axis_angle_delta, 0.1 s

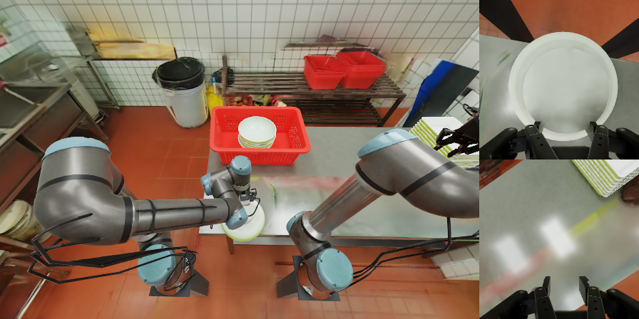R 412 -813 352, 8 2 -100, -54 -84 -7, 47. L 302 16 81, 0 0 -100, -17 99 0, 65. Camera -112 10 932, 63 2 -78, 2 -100 -1

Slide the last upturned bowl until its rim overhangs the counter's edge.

right position: 0.0 0.0 0.0; gripper: 4.7
left position: -2.3 -0.5 0.1; rotation: -0.83 0.26 -0.50 0.1; gripper: 6.5
